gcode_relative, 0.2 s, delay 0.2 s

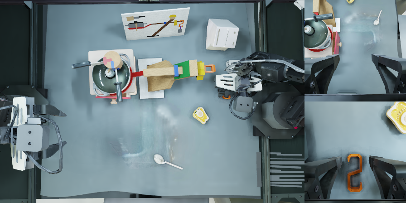R 57 -288 22, -40 4 -92, 10 99 0, 48. L -39 220 285, -1 -58 -82, -100 0 1, 60. Camera 0 2 848, 5 -1 -100, -1 -100 1

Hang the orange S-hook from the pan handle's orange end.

T1 G91 G1 X0.2 Y0.2 Z-0.7 A0.0 B0.0 C0.0 S47.8
T2 G91 G1 X0.0 Y0.0 Z0.0 A0.0 B0.0 C0.0 S61.4
